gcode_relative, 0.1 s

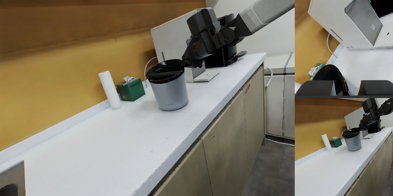R 569 -55 170, 79 -58 -19, -53 -51 -68, 8. Camera 204 451 279, 76 -57 -32, -65 -71 -28

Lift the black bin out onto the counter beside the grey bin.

G91 G1 X0.0 Y0.0 Z0.0 A0.0 B0.0 C0.0 S0.0
